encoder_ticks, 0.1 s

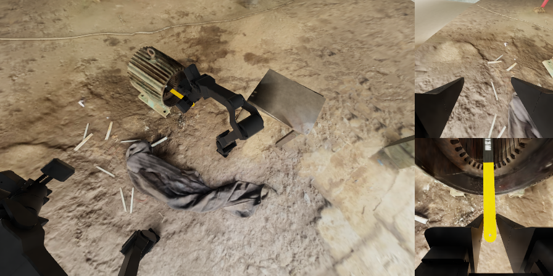R joints -17 76 49 -33 -11 -17, 312 -327 108, 51 4 -86, 5 -100 -2, 18. L joints 0 69 74 -45 -1 1, 350 269 293, 77 2 -64, 1 -100 -2, 86. Camera -62 -14 769, 22 -30 -93, -77 -64 3
1852,2915,2602,1668,1924,1860,18,2051,2837,2895,1538,2040,2057,86

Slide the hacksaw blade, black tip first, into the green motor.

1854,2922,2605,1678,1924,1862,0,2051,2837,2895,1538,2040,2057,86
